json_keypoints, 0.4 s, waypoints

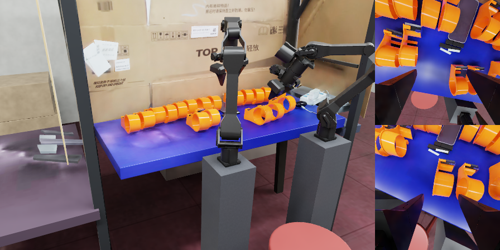R 178 -93 144, 47 24 -85, 39 -92 -5, 58. L 320 49 193, 11 -6 -99, 29 -95 9, 86. Camera -813 751 573, 83 -37 -41, -41 -91 -1
{"right": {"points": [121.8, -122.1, 246.3, 163.1, -57.1, 146.3, 193.5, -129.4, 142.7]}, "left": {"points": [306.9, 55.8, 312.1, 335.0, -1.8, 197.7, 304.3, 99.2, 188.4]}}

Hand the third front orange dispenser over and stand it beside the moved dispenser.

{"done": true}
